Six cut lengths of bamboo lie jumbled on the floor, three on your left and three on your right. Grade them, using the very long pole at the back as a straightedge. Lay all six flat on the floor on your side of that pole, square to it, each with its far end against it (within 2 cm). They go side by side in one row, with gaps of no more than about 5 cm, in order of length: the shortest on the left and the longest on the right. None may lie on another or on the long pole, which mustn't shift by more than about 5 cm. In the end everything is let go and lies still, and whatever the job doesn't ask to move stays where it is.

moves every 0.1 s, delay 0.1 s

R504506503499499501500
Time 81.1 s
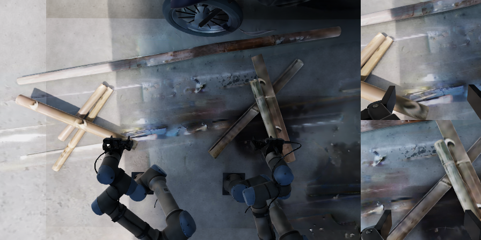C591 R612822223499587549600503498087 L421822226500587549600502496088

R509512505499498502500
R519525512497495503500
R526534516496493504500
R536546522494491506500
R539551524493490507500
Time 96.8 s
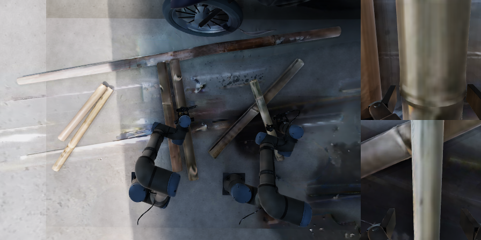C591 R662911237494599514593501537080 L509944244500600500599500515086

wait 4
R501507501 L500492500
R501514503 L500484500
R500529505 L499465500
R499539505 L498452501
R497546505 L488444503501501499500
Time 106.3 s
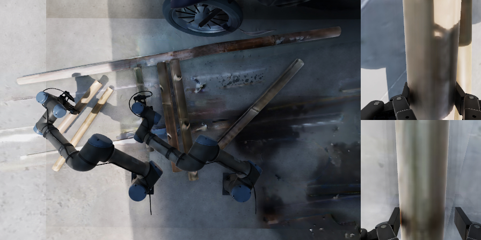C591 R435945265500600500599500514068 L315929266526594478571466439053

hold
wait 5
R501492500 L500492500
R501484500 L501485500
R502464500 L513474501500496500490
R502449501 L524470502500493500490
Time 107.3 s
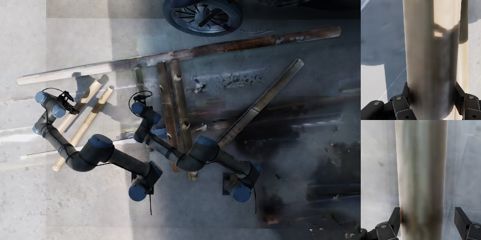C591 R436943265501600499599499514068 L315926266526594478571466439053

R513441501501502501500 L545472504500488500490
R523444502501503501500 L556479505500486500490
R547457502500506501520 L567489506500483500490
R560468503500507500519 L568494506500483500490
R573483502500509500519 L569499506500482500490
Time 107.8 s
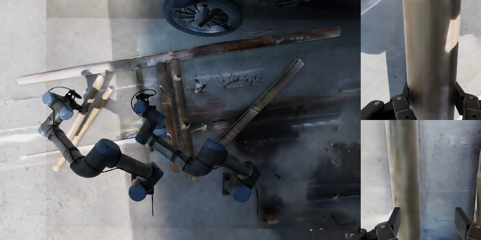C591 R447922265500600500600500510074 L337916267530594483582466454053

R574488502501509501507 L570498506500483500490
R578495502500509501500 L569498507500483500490
R578496502500509501500 L570498507500483500490
R577499502500509500500 L569499507500482500490
R577500502501510500500 L570500507500482500490
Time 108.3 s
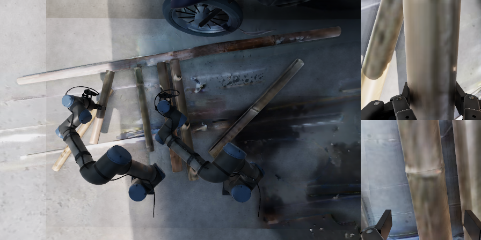C591 R481919265500600500600500496087 L369915270533594492592466478053

R577501502500510500500 L570502507500483500490
R577501502500510501500 L570504507500483500490
R577501501500510501500 L567512507500484499490
R577502500501509501500 L563519507500484499490
R577501499501510500500 L548535506500488500490
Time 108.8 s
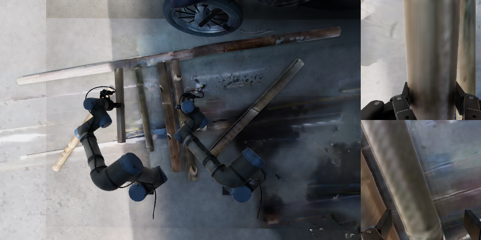C591 R516920265500600499598500481087 L400918272534594501594466503053

R577501499500510500500 L535545506500491500490
R577499498500511500500 L516550506499496500490
R577499498500511501500 L509547506
R577498497501511501500 L501535505
R577498497501511501500 L500526504
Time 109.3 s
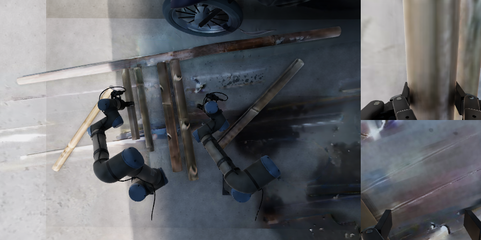C591 R551921263500600499594500465087 L412936275534594504593466513053

R576498497501511500500 L499517503
R577499497500511500500 L500516503
R577499498500511500500 L500511502500500500518
R578499497500511500500 L500507501500500500518
R577499498501510500500 L500503500500500500518
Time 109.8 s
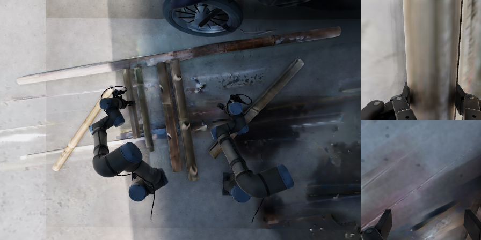C591 R586921261500600499586500449087 L411943277534594505593466513056

R577500498501510500500 L500503499500500500512
R577500498501510500500 L500503499
R577500498500511500500 L500502499
R571501498500510500500
R565502499500509500500
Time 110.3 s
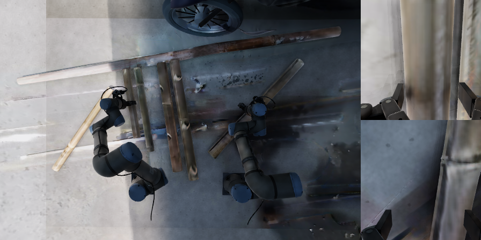C591 R621922259500600500577500436087 L411943277534594505593466513070

R547502499500506500500
R534501500500504500500
R515500500
R507500500
hold
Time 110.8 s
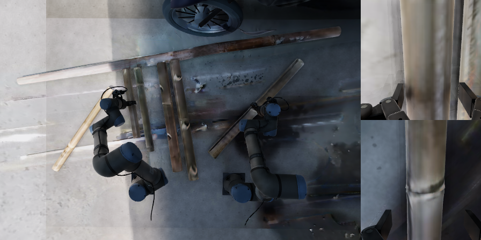C591 R638922259500600500571500430087 L411943276534594505593466513070

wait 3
R500506500 L498493499
R500513500500501500500 L495485499
R500528499 L488468498
R500538499500502500500 L482455498
R500544499 L472445494500502501506
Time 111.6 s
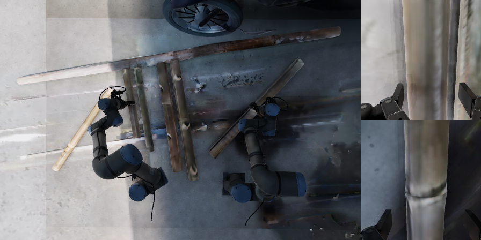C591 R638928259500600500571500430087 L409937276534594504593466513070

R500544500 L465443490500503501506
R500534499 L452456482500507502506
R500526499 L445470475500510503500
R500516499 L438488469500514505500
R500514499 L436495467500515505500
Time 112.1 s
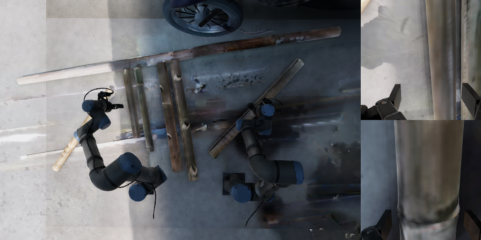C591 R638944259500600500570500429087 L390919268532595501595468504077

R500507499500501500460 L435503465501516506500
R500503499500501500460 L435505465501517506500
R500498500500501500460 L437507465501517507500
R500497500500500500460 L436507465501517508500
R500495500500500501460 L436506466502517509500
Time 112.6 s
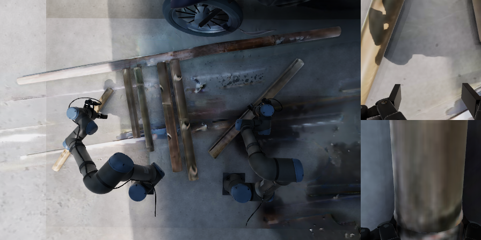C591 R638946259500600500570500429064 L361920253522597495595477479077

R500493501500500501460 L437505466503517510500
R500487501500500500460 L438504466504517510500
R500483501 L437504466504517510500
R500474502 L442503469504516508500
R499469502 L447504472504515507500
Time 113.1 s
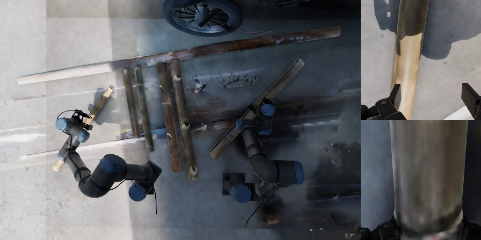C591 R638942258500600499570499429064 L332922239506600497588493454077

R499467502 L463504479503511505500
R499471501 L473503485502508503500
R500478502 L488501493501503501500
R500484502 L494500497
R500491502
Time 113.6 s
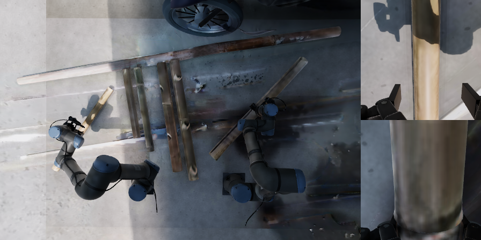C591 R638931258500600499570499429064 L318924231500600500581500442077

R500495501
R500497501
R500497501
R500498501
hold
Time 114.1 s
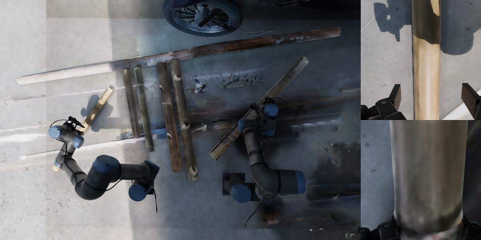C591 R638929258500600499570499429064 L318924231500600500581500442077

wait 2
R499493500 L499506500
R498486500 L499513500
R488475497501497500490 L499529500
R478471494500494500490 L500539500
R460473487500489500490 L501546500
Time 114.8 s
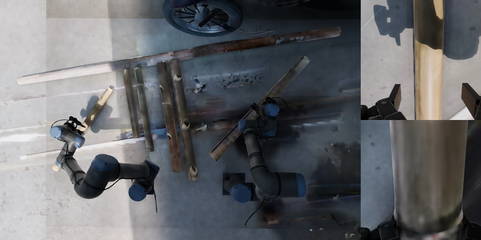C591 R636924258500600500571500430064 L318929232500600501581501442077

R449479483500486500490 L501545499
R438489480500483501490 L501537499
R436495480500482500490 L501528499
R435501479499482500490 L501518499
R435501479500482500490 L501515499
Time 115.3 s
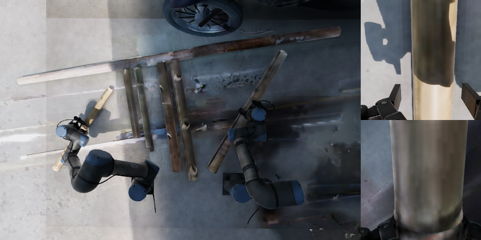C591 R611916251500600500585500447064 L318945232500600501581500442077

R435501480500483500490 L501509499499500500460
R434500480500483500490 L501505499499500500460
R434500480500483500490 L501501499499500500460
R434499480500483500490 L501500500500500500460
R434501480500483500490 L501499500500500500460
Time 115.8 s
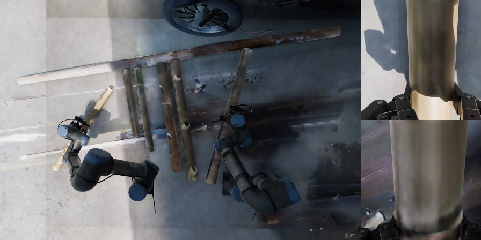C591 R582916243500600500596500472064 L318947232500600500582500442048

R433501480500483500490 L501497500500500500460
R435505480500483500490 L501495500500500499460
R434506480500483500490 L501493500
R438516481500484500490 L500489500
R442523483500485500490 L499484500
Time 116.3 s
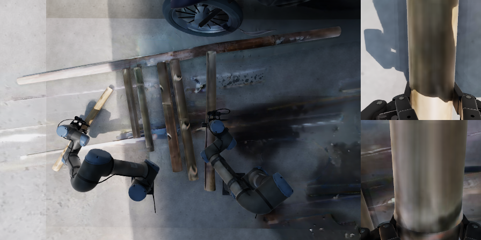C591 R552918235500600500600500498064 L318946232501600500582499442049

R457538489500489500490 L499476500
R469547493500492499490 L498470500
R485549500500496499490 L498470500
R492544502 L498472500
R499533504 L499480500
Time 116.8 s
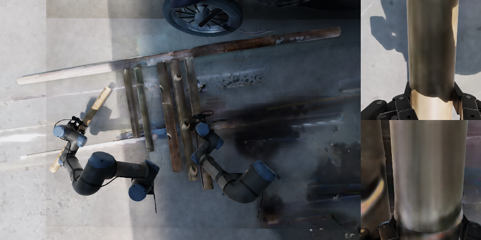C591 R535934232500600501599500511064 L318936232501600500582499442049

R500525503 L499485500
R501517503 L499493500
R500515503 L499496500
R500510503500499500522 L499498500
R501506501499499500522
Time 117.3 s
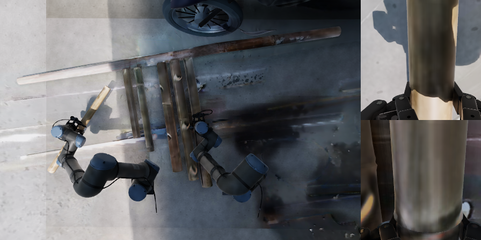C591 R535944233500600500599500512064 L318931232501600500582500442049

R501502500499499500522
R501502499499500500516
R501503499
R501503499
R502502499
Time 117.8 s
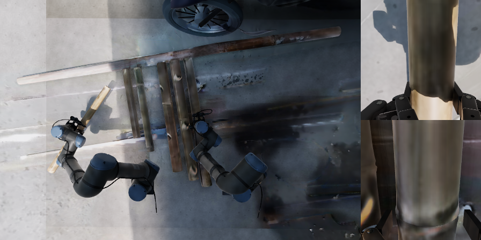C591 R535944234500600500599500512086 L318931232500600500582500442049

hold
hold
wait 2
R500492500 L501493500
R500485500 L502486500
R500465500 L513475503500498501490
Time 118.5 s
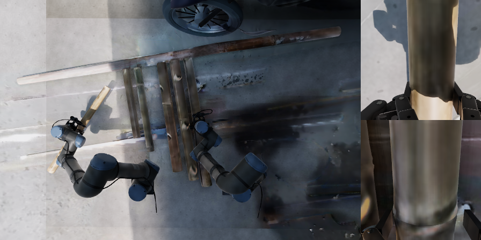C591 R536944233500600499599500512086 L318929232500600500582500442049

R500451501 L525470507500496501490
R506435500 L546471514500492500490
R513430499 L558476518500490499490
R532434495 L568485523500488499490
R545442492 L570489525500488500490
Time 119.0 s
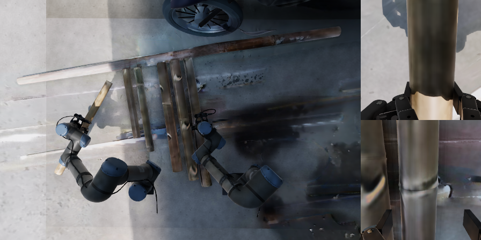C591 R539920232500600499599500512086 L334918236500600500587500451049

R561456489 L571495527500487500490
R566462488 L571497526500487500490
R565471488 L571499525500487500490
R560474489 L572500524500488500490
R543483492 L572501523500488500490
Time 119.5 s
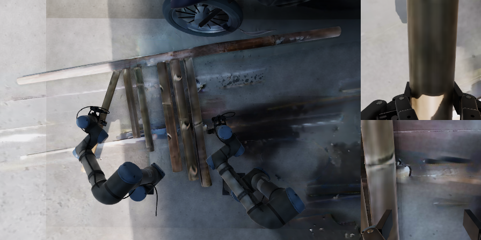C591 R566902227500600499599500512086 L366915247500600500595500469049

R531488494 L572502522500488500490
R514495497 L573502520500487500490
R506497499 L573502518500488500490
L575502514500488500490
L575502511500489500490
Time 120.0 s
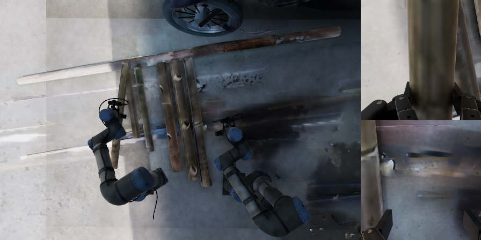C591 R576898225500600499599500512086 L399916255500600500599500488049

L576502505500489500490
L576502501500489500490
L577505495500490500490
L577507493500490500490
L571516489500492500490
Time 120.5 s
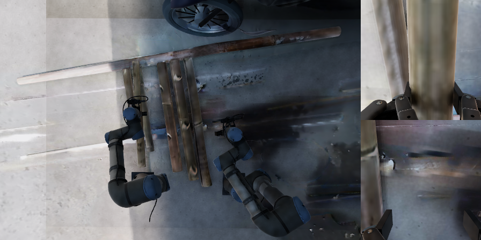C591 R576898225500600499599500512086 L433917256500600500600500505049

L565523488500493500490
L546540490499495500490
L533551495499496500490
L515553500
L508548502
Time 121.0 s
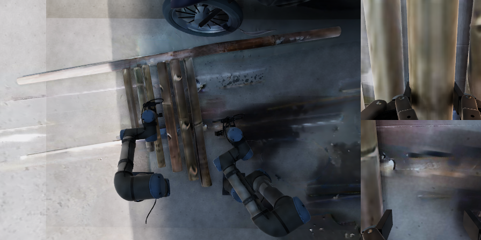C591 R576898225500600500599500512086 L455931253500600500599500515049

L501535503
L501527503
L501517502
L501515503
L501510501500500500516
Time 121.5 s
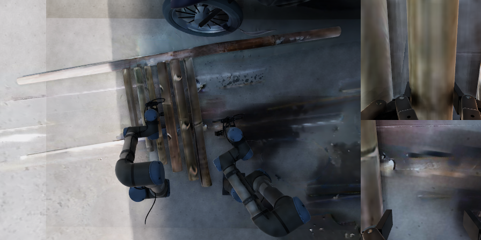C591 R576898225500600500599500512086 L456944254500600500599500515049

L501507500500500500516
L501503499500500500516
L501503498499500500511
L501502498
L501502498
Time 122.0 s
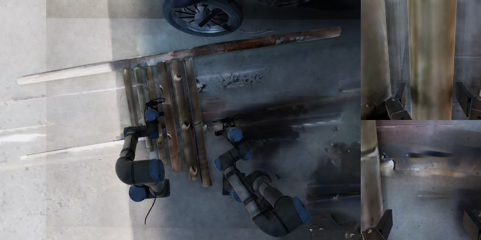C591 R576898225500600500599500512086 L456946255500600500599500515064

L501502499
hold
hold
hold
hold
